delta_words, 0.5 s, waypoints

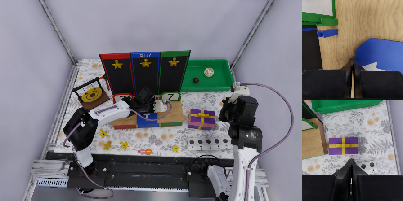R 326 697 363, 12 58 81, 99 0 -15, 0. L -8 907 489, 46 79 40, 8 41 -91, 0. Camera 999, 0 86 51, 100 -1 0

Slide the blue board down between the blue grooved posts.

R right 0 tipaway 0 L left 4 down 5 near 16 tipnear 3 tipleft 1
